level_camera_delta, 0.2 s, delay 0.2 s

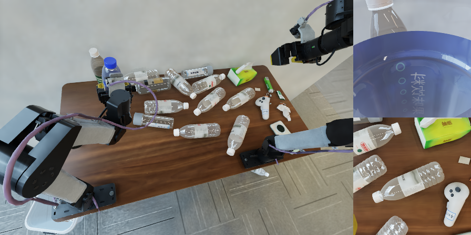R 452 365 470, -12 88 47, 97 1 24, 94. L -184 529 418, -38 14 92, 92 13 36, 67. Camera 687, 12 87 48, 99 -13 0

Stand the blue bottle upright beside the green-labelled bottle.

R500500500500500500501 L462532516515488488493
